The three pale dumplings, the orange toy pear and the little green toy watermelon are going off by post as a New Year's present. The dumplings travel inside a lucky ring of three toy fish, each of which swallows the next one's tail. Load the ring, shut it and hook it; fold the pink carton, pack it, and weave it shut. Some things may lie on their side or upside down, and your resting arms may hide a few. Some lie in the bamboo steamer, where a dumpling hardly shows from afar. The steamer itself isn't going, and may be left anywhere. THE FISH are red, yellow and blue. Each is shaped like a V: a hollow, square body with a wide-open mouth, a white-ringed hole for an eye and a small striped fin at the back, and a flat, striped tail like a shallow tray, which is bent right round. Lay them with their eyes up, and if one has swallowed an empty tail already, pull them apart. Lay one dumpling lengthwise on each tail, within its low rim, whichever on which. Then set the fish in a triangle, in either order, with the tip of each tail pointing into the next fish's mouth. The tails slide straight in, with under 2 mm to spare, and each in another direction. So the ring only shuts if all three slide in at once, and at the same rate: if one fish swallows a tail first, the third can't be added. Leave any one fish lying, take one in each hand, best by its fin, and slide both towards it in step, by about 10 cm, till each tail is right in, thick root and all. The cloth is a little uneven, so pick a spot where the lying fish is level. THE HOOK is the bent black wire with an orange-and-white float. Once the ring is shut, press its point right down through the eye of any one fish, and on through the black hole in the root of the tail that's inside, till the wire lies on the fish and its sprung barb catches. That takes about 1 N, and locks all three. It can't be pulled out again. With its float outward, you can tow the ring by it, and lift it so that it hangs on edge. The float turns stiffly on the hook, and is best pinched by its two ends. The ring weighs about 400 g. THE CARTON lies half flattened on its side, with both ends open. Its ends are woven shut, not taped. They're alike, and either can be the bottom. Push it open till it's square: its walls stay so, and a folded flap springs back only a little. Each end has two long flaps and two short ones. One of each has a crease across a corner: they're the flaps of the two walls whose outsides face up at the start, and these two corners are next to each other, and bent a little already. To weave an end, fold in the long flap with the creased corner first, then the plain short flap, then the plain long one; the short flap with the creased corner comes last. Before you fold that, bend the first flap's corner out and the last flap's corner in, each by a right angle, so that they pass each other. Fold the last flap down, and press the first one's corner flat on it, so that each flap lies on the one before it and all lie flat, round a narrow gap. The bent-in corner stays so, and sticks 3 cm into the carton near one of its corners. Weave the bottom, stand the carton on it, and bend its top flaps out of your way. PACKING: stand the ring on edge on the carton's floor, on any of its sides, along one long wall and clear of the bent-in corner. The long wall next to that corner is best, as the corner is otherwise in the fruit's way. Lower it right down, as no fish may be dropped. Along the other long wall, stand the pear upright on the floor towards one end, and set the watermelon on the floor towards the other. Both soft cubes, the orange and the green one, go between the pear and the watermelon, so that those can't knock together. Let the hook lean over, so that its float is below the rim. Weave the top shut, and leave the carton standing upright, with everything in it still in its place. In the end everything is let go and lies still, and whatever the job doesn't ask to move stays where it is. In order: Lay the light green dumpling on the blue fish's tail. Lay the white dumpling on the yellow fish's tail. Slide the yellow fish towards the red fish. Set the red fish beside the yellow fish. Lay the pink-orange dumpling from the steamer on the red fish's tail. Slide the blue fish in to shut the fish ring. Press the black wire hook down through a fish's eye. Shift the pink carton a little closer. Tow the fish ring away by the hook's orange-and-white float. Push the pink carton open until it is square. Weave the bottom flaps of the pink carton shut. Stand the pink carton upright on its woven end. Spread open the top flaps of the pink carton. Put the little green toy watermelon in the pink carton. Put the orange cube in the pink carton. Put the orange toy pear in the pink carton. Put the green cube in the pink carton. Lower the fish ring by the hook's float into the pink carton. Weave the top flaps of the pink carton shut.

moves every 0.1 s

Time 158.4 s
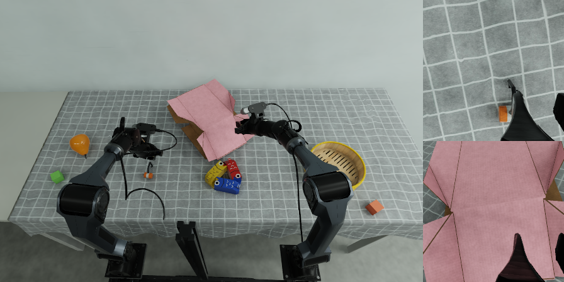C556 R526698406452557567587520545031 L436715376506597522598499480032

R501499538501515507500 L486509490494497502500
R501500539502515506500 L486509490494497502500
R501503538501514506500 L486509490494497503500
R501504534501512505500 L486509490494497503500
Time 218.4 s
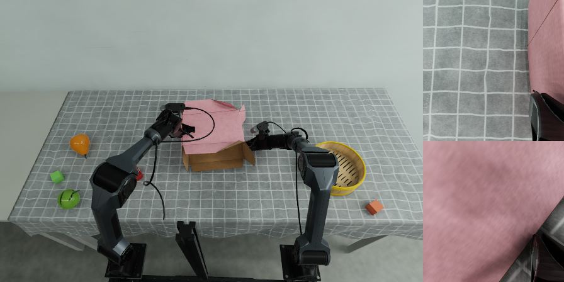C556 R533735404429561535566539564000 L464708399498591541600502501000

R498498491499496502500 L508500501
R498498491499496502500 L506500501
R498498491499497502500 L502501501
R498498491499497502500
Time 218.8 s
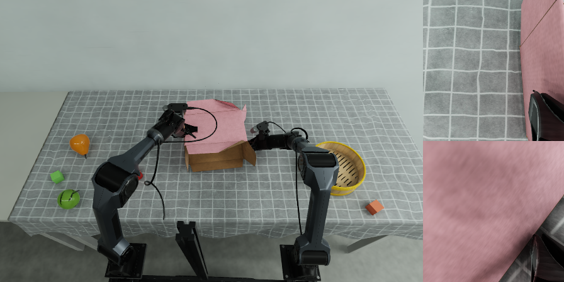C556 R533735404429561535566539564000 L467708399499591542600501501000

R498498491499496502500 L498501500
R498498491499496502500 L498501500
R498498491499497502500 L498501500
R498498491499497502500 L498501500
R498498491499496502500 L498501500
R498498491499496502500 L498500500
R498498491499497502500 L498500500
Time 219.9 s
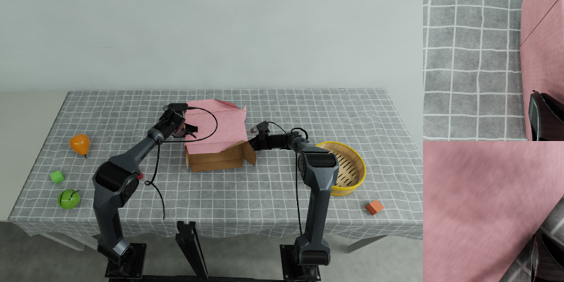C556 R533735403428561535565540564000 L467708399499591541600501501000

R498498492499497502500 L498500499
R499498494 L498500500
R500498496
R500498496
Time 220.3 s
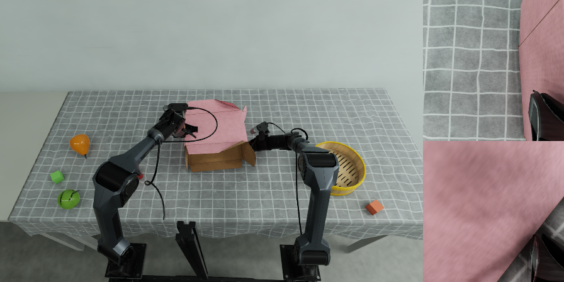C556 R532735402427560534564541565000 L467708399499591541600501501000

R510493497 L490493499
R521488499 L481487498
R532478493503500494500 L481474500501505497500
R541469489506502487500 L483461502503509494500
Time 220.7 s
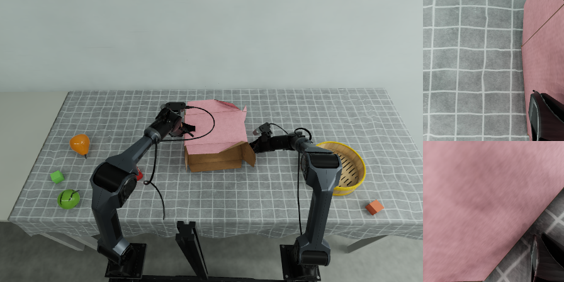C556 R536733399427561530562540567000 L464705399501592540600500499000

R543462484510504482500 L490452504505513491500
R542462482512505478500 L498448506506516489500
R540465481512505478500 L506458507506517488500
R539467482512506478500 L513469508506517488500
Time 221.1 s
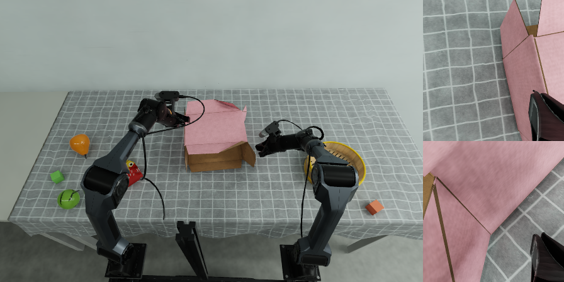C556 R545721390441572537568519571000 L465693402519589542598487483000

R533474489509506483500 L512479507505513491500
R533474490510506483500 L517487509505513491500
R534472488510506482500 L521495512505513491500
R531475490509506485500 L519499512505512492500
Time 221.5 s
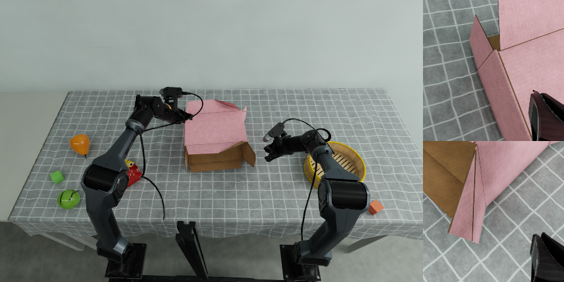C556 R552714383455579543571502571000 L472691403535585540592477468000

R529473489511506483500 L523501515506513490500
R527471488512506481500 L527500518507514489500
R519472490513506479500 L532500521508516487500
R510475493514506479500 L534501521508517486500
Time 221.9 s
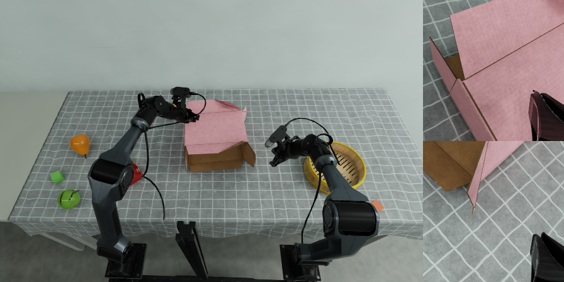C556 R557707376473582550570482569000 L483694407552578535582468452000

R502480498513506481500 L534500521508518486500
R499483502512506485500 L531499520508516487500
R500485506510505490500 L520497514507512491500
R497486507510504491500 L509496507504507495500
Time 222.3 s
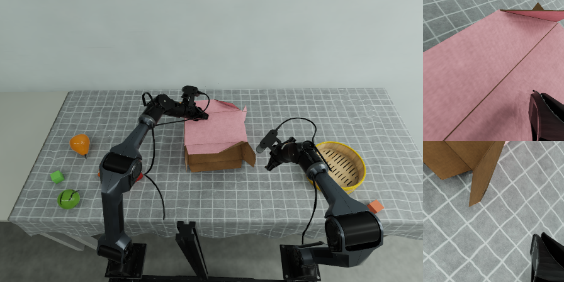C556 R555705374489583555567465566000 L494696412566569530568461438000

R493486507511504491500 L500494503503503497500
R489485507512504490500 L496493502
R489485507512504491500 L495494502
R492485508511503494500 L494495502
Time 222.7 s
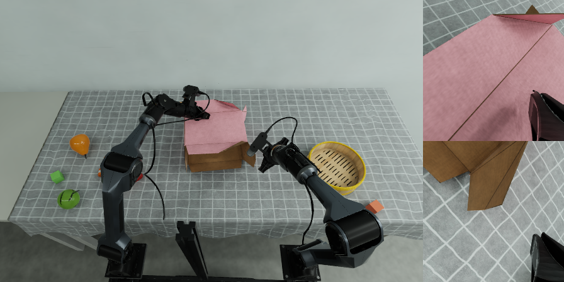C556 R551704374500580560562452562000 L495695412568567529566460437000

R494487507509503495500 L494495502
R494488506507502496500 L495496502
R494489505507502496500 L497497500
R493490505506502496500 L499497499
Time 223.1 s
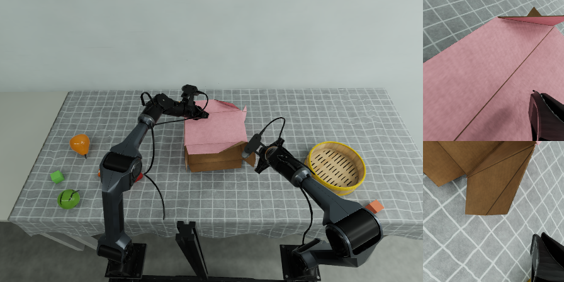C556 R549703373506577564559445559000 L494695412568567530566460437000

R493491506506502496500 L499497499
R495491506506502497500 L499497499
R497490508505502500500 L499497499
R498490508505501501500 L499497499
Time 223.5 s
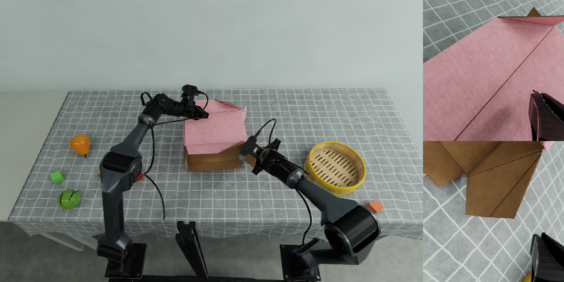C556 R547703373511575565557441558000 L494695412568567530566460437000

R499491508504501502500 L499497499
R499490508504501502500 L499497499
R499491508504501502500 L499497499
R499491508503501502500 L499497499
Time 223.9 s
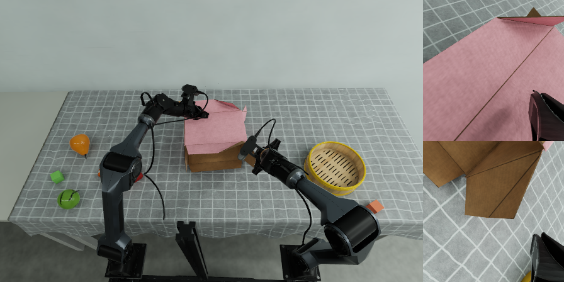C556 R547703373511575566556441558000 L494695413568566530566460437000

R499491508503501502500 L499498499
R499490508504500502500
R499490508504500503500
R498490508504500503500
R498489508504500503500
R498490508504500503500
R498490508504500503500
R491492511504500503500 L501506501
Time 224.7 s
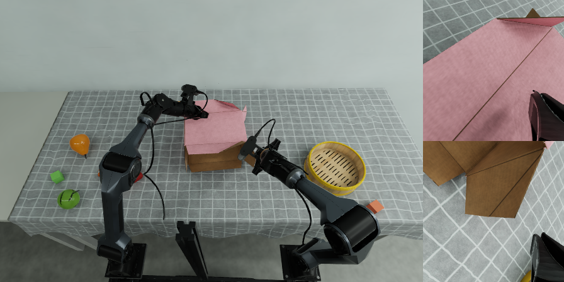C556 R547704373512575565556441558000 L493695412569566530566460436000

R484493515504500503500 L501511501
R480495513504500503500 L501514502
R480496510504501503500 L501516504
R482495505504501503500 L501516506
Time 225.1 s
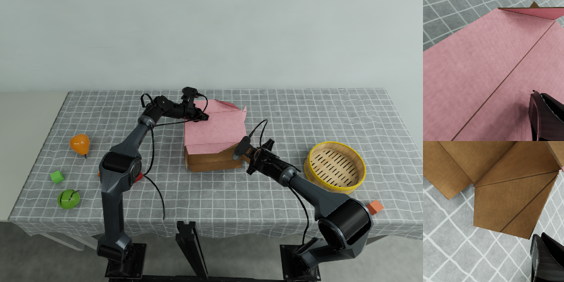C556 R542706374511575565556441558000 L494697412569566529565460436000

R482493502504501503500 L501518506
R482494502504501503500 L501515506
R481495503504501503500 L501512505
R481498506504501503500 L501509504
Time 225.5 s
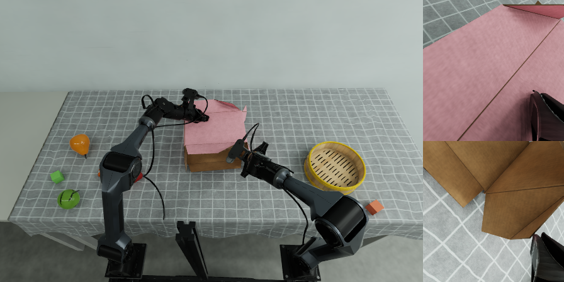C556 R537707372512575565556441558000 L494699412569566530565461435000

R482500509504501503500 L500509504
R483501513504501503500 L500509504
R485502516504501503500 L500509504
R489499514504500504500 L500509504
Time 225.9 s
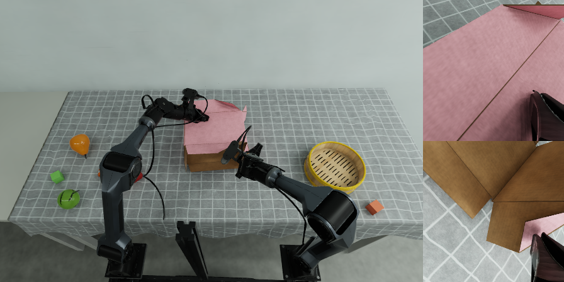C556 R534711373513575565556440557000 L494699412569566530565461436000

R491495511504500504500 L500509503
R493492509504499504500 L500508503
R493492509504499504500 L500509503
R491483505506494504500 L500509503
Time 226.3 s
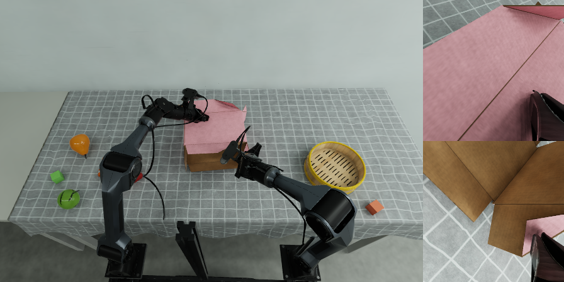C556 R533711374513574566556440557000 L494699412569565530566460436000

R488474502508489504500 L500509503
R487468500510486504500 L500509502
R488466500510486504500 L500509502
R490469501509488504500 L500508502
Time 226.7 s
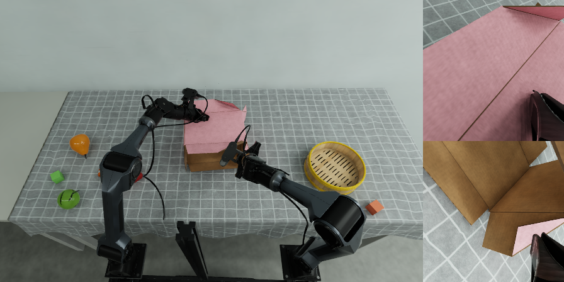C556 R530705373504570571549437560000 L494699413569565531566461436000

R492476502507492503500 L500508502
R493479502506494503500 L500508502
R494480502506494504500 L499508502
R494480503506494504500 L499508502
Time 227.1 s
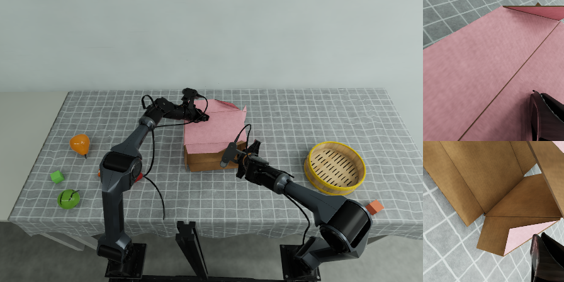C556 R529701372499568574545434561000 L494699413569565531566461436000

R494480503506494504500 L499508502
R494480503506494504500 L500508502
R494480502505494504500 L500508502
R495481503505495504500 L500508502
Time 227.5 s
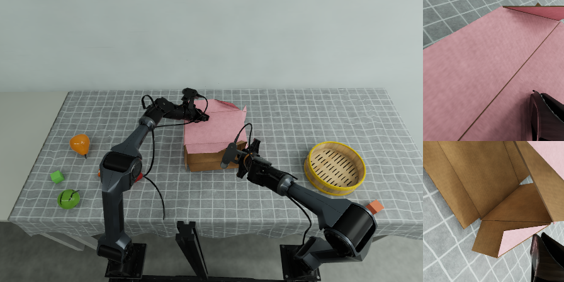C556 R528698371495565575541433561000 L494699413569565531566460436000

R495484503504497504500 L499508502
R496487504504498504500 L499508501
R496488504503499504500 L499507501
R497488504503499504500 L500507500
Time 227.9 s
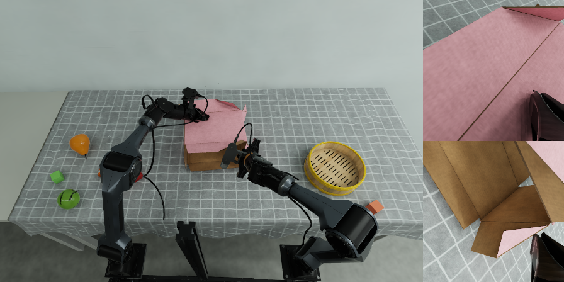C556 R528697371494565576540432562000 L494699413569565531566461436000

R497488504503499504500 L500507500
R497488504503500505500 L499507500
R497488504503500505500 L499507500
R497488504503500505500 L499507500
R497488505503500505500 L500507500
R497488504503500505500 L500507500
R497488504503500505500 L499507500
R497488504503500505500 L499507500
R497488504503500505500 L499507500
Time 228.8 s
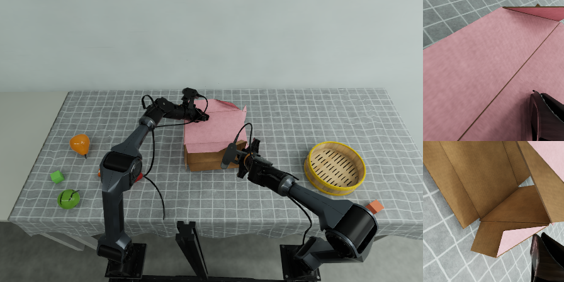C556 R528697371494565576540432562000 L494699413569565531566461436000

R494482511503500505500 L499510500
R490477518503500504500 L499513499
R488478521502500503500 L499512498
R489485521 L499512497
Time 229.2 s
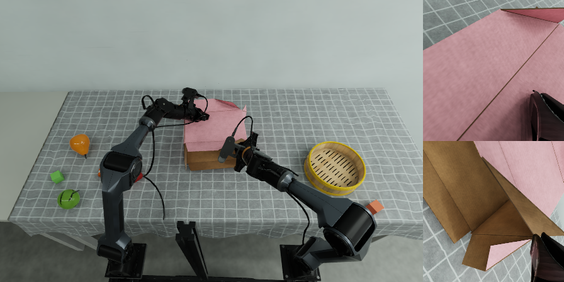C556 R524691375490562577542432560000 L494699414570564533566461436000

R492492519 L498512496497500502500
R494496519 L498512496497501502500
R493498518 L499512495496501502500
R493500518 L499513495496501502500
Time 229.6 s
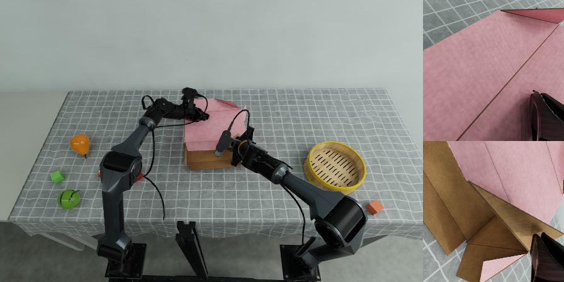C556 R522691380491563577542432561000 L494699414570564533566461436000

R495500514 L499512495496501502500
R498499510 L499512495497501502500
R499498507 L499512495497501502500
R500497506 L499513495497501502500
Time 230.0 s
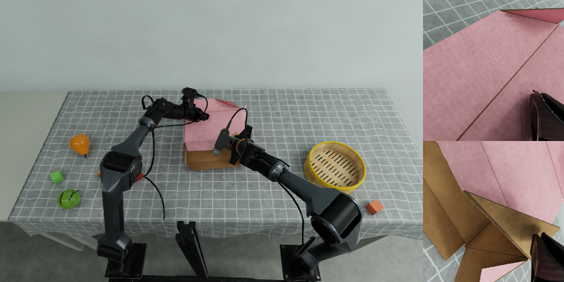C556 R521691381491564577542432561000 L494699414570564533566461436000

R497488495 L499512495496501502500
R495478484 L499512495496501502500
R495476481 L499512495496501502500
R483478482 L499512495497501502500
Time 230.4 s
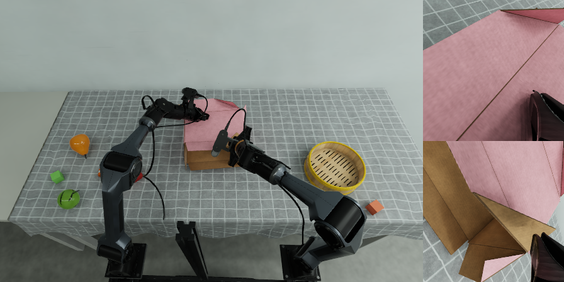C556 R519687377492564577541432561000 L494699414570564533566461436000

R472484485 L499512495497501502500
R471489488 L499512495497501502500
R467497494 L499512495496501502500
R466502498 L499513495496501502500
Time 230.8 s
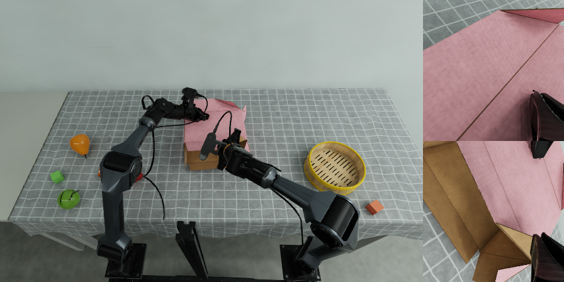C556 R509685373490564577542433561000 L494699414570564533566461436000

R468503500 L499512495496501502500
R473505502 L499512495497501502500
R480506505 L499512495497501502500
R485506506 L499512495497501502500
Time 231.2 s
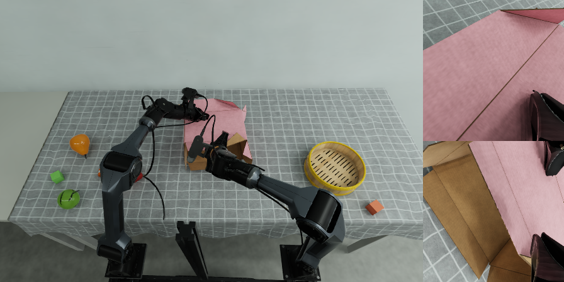C556 R500688372491564576542433561000 L494699414570564533566461436000

R488506506 L499512495496501502500
R489504505 L499512495496501502500
R490502505 L499512495497501502500
R491501505 L499511495497501502500
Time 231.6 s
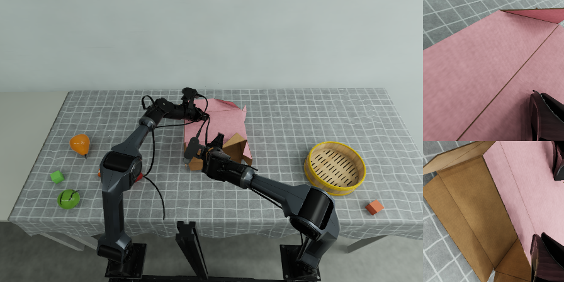C556 R497691373492564576542433561000 L494699414570564533566461436000

R491501505 L499511495497501502500
R491501506 L499511495496501502500
R493500505 L499511495496501502500
R496498505 L499511495497501502500
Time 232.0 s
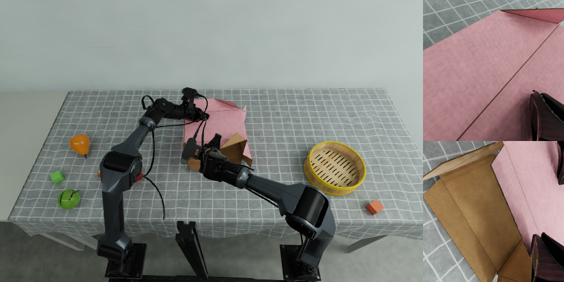C556 R495692373492564576542433561000 L494699414570564533566461436000

R497497504 L499511495497501502500
R497496504 L499511495497501502500
R498496504 L499511495497501502500
R498496504 L499511495497501502500
R498496504 L499511495497501502500
R498496504 L499511495496501502500
R498496504 L499511495496501502500
R498497503 L499511495497501501500
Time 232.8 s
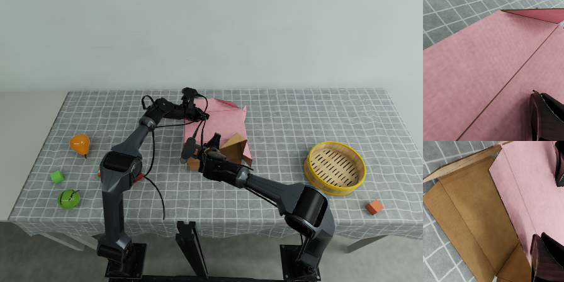C556 R494692374492563577542432560000 L494699414570564533566461436000

R499499502 L499510496497501502500
L499510496497501502500
L499510496497501502500
L499510496498501502500
L499510496497501502500
L499511496497501502500
R500508500 L499511496497501502500
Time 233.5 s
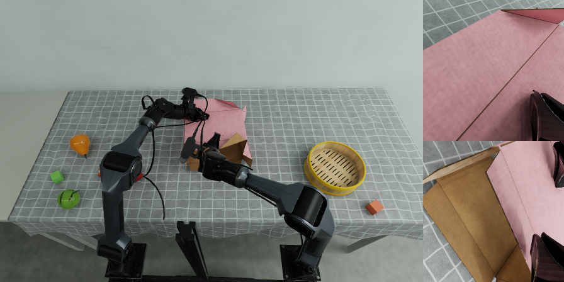C556 R494692374492563577542432560000 L494699414570564533566461436000

R499516499 L499510496497501502500
R499525497 L499510496497501502500
R500532494 L499510496497501502500
R500535498 L499510497498501502500
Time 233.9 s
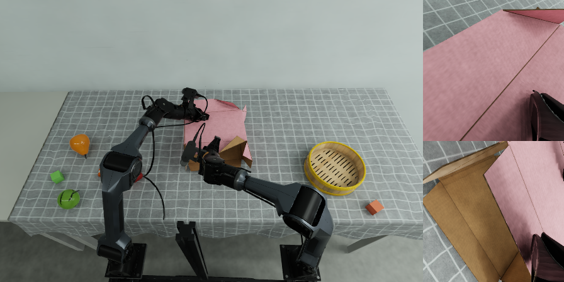C556 R494697374492562578543431559000 L494699414570564533566461436000

R499536502 L499510497
R499535509 L499509497
R499533514 L499509497
R501528522 L499510497
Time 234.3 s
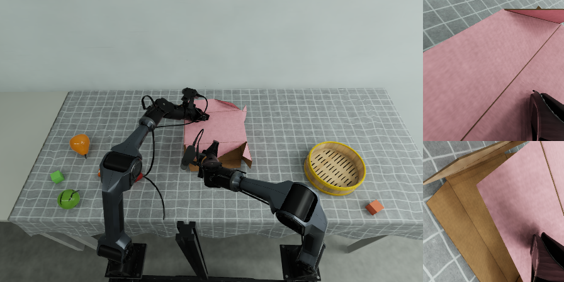C556 R493706377491562578542431559000 L494699414570564532566461436000

R502523526 L499510498
R503515519 L499509498
R503509512 L499509498
R504505507 L499509498
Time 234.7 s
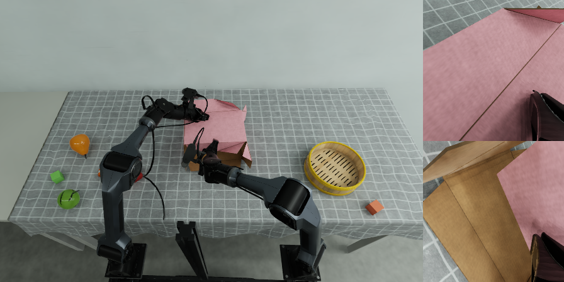C556 R493711381491563577542432560000 L494699414570564532566461436000

R504501505 L499509497
R497501491 L499509497
R491502478 L499509498
R489502473 L499509498
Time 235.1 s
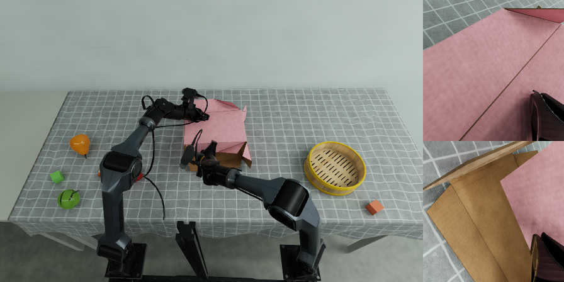C556 R490711378490562577542432560000 L494699414570564532566461436000

R487504466 L499509498
R488505463 L499510497
R491504467 L499509497
R486504469 L499509498
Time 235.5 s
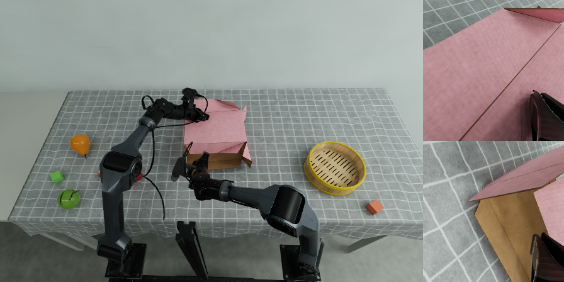C556 R483712367489562578542432560000 L494699414570564532566461436000

R481505470 L499510498
R481505475 L499509498
R475505478 L499509498
R470505480 L499509498
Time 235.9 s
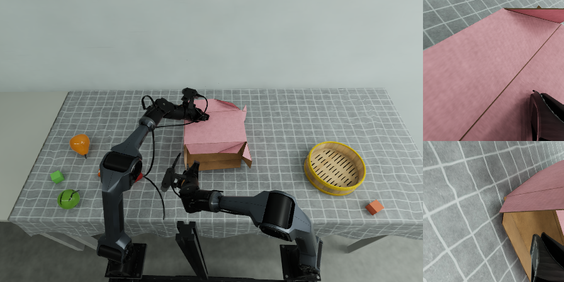C556 R474713359489562578541431560000 L494699414570564532566461436000

R472505484 L499509498
R475506498 L499509498
R477505509 L499509497
R483504514 L499509498
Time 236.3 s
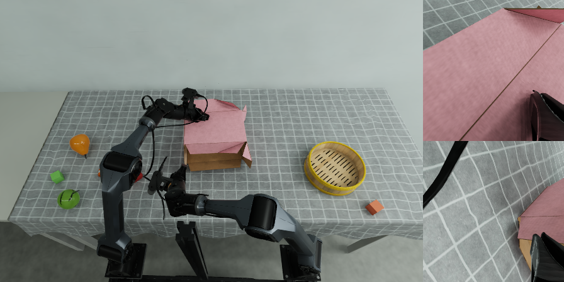C556 R464714358489562578542432560000 L494699414570564532566461436000

R493503518 L499510498
R500502520 L499509497
R503501520 L499509498
R503501517 L499509498
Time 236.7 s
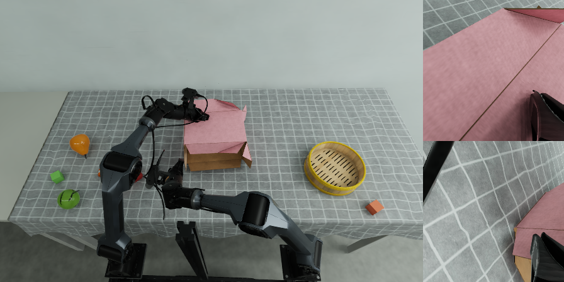C556 R462715364490562578541431559000 L494699414570564532566461436000

R503501514 L499509497
R502501511 L499509498
R502501510 L499510498
R501501510 L499509497
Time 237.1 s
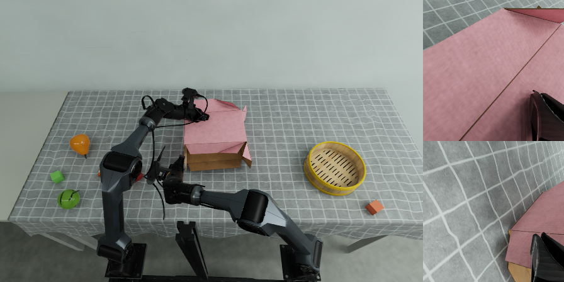C556 R463715368492562578541431559000 L494699414570564532566461436000

R501501510 L499509498
R501501508 L499509498
R501501505 L499509497
R501501502 L499509497
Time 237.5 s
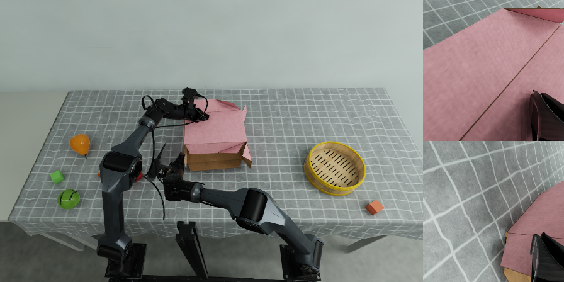C556 R463715370492562578541431559000 L494699414570564532566461436000

L499509498
L499510498
L499509497
L499509498
L499509498
L499509498
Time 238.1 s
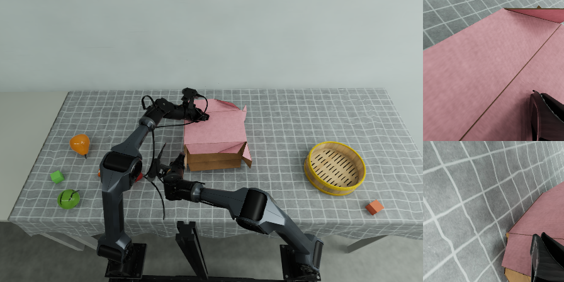C556 R463715370492562578541431560000 L494699414570564532566461436000

L499509497
L499509497
L499510498
L499509498
L499509498
R507500498 L499512497
R515500497 L499513497
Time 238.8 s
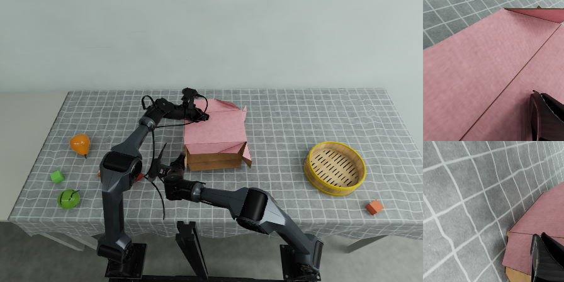C556 R464716370492563577541432560000 L494699414570564532566461436000

R523500498 L499513498
R528499501 L499513498
R529498507 L499513497
R529498512 L499513497
